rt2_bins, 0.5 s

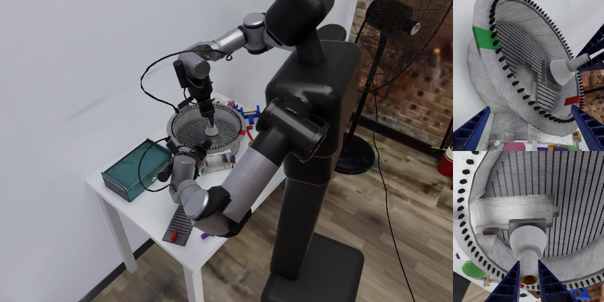R 378 -85 160, -10 -9 -99, 66 -75 0, 22. L 368 39 114, 33 -85 -41, -47 -52 71, 103. Camera -151 858 1044, 31 -65 -70, -90 -44 1

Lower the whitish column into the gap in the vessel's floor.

0 137 125 103 129 128 132 255 128 128 128 128 128 128 0
